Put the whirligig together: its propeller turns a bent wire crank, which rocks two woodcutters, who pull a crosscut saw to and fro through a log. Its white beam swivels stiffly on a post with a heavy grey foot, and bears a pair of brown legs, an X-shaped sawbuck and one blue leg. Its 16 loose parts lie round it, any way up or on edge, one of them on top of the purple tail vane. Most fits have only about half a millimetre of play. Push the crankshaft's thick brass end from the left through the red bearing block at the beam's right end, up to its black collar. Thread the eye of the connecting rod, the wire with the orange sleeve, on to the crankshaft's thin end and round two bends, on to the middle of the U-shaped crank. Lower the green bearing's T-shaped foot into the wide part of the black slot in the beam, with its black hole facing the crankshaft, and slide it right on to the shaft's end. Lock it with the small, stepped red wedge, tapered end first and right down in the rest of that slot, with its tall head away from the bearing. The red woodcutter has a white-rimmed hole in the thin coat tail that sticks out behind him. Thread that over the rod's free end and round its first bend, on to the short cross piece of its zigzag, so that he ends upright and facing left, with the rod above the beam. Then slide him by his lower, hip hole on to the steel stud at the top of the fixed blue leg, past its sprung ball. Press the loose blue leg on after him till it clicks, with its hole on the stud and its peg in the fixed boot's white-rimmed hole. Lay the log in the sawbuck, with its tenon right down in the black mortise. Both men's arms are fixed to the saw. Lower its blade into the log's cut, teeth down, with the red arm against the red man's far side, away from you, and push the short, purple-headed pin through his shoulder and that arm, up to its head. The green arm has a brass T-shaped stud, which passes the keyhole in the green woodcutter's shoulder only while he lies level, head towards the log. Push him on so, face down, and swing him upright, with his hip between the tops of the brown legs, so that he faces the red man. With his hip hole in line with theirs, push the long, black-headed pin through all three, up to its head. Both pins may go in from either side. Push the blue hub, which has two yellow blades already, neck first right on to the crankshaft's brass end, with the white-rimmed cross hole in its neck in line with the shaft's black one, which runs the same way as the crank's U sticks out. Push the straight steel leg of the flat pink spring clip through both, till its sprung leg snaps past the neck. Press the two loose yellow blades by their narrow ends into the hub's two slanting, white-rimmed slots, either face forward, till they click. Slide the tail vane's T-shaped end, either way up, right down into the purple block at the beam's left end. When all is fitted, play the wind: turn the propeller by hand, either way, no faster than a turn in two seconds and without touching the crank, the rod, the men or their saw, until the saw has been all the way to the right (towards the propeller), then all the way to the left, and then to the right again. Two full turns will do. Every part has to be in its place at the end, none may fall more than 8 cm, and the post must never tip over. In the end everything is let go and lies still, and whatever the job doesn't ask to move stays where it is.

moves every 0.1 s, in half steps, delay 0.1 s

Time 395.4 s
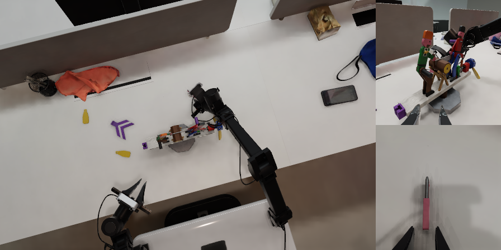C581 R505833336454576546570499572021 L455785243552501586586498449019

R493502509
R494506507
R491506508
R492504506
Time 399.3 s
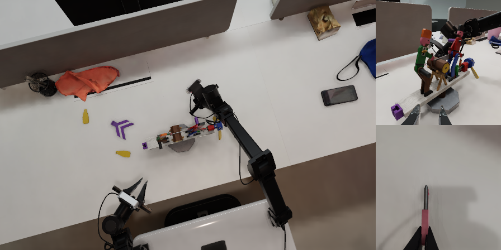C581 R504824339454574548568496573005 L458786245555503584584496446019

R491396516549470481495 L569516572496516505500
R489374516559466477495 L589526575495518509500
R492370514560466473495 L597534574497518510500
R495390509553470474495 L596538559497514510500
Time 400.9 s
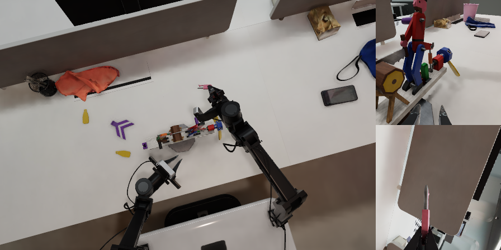C581 R519759326462542582453414522005 L489799265570514570571498430019

R545510446531474421496
R531548449523474421495
R518574451518474424496
R505602454510472428496
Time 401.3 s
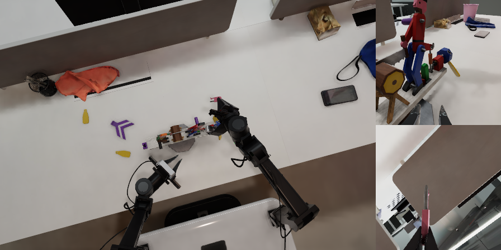C581 R526766315468548582417444500005 L489799265570514570571498430019

R496614455507474433496
R497604460504476443495
R500590465504478451495
R503560474504484464495
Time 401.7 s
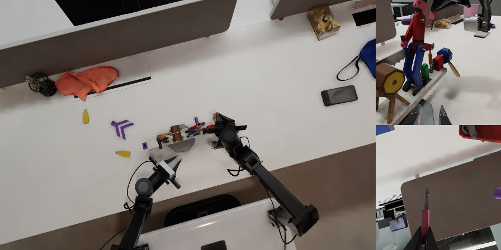C581 R526786306474558577404477485005 L489799265570514570571498430019

R504546480504488470495
R504538485505490476495
R504536487504490480495
R502536494502494486495
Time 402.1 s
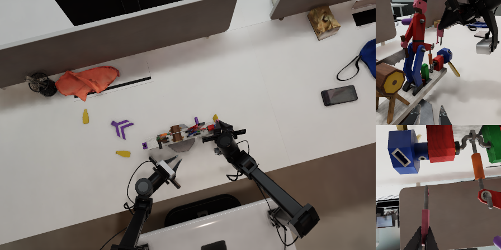C581 R527794302478561576403492478005 L489799265570514570571498430019

R498534499502498492495
R499522504
R499516504
R499508504
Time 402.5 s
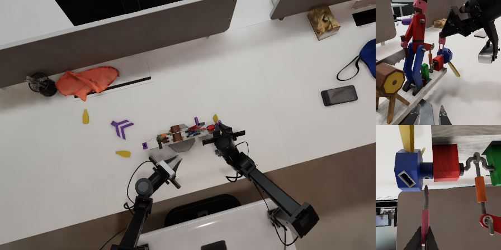C581 R527797301478561576403494476005 L489799265570514570571498430019

R499508504
R499510502
R499510502
R499508502
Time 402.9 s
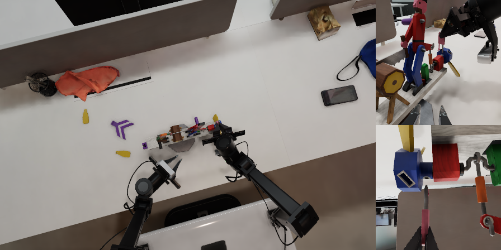C581 R527797302478561576403495477005 L489799265570514570571498430019

R499504502
hold
hold
hold
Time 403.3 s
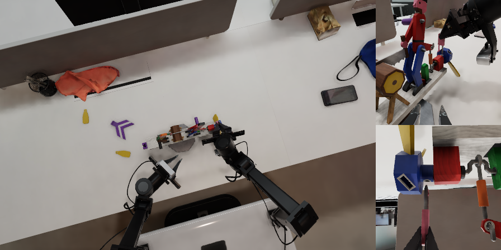C581 R527798302479561576403496477005 L489799265570514570571498430019

R498502499
R498504499502498501495
hold
hold
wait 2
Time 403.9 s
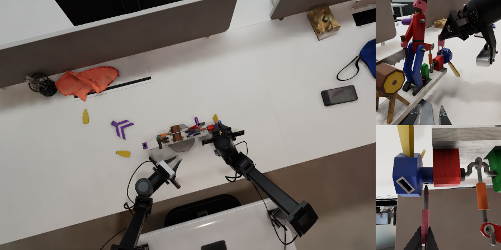C581 R526798302479560577403496476005 L489799265570514570571498430019

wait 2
R500502500
hold
R500502500
hold
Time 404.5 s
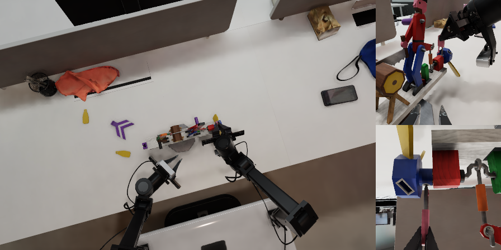C581 R526799302478560577403496476005 L489799265570514570571498430019

R500504500
hold
R500504500
hold
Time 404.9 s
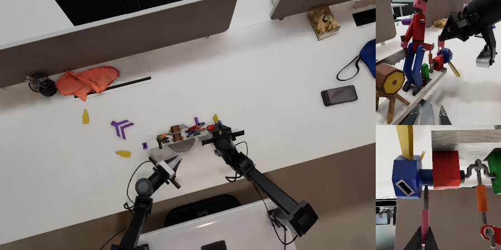C581 R526799302478560577403496476005 L489799265570514570571498430019

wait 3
R500504500
R500504500
R500506500
R500506500
R500504500
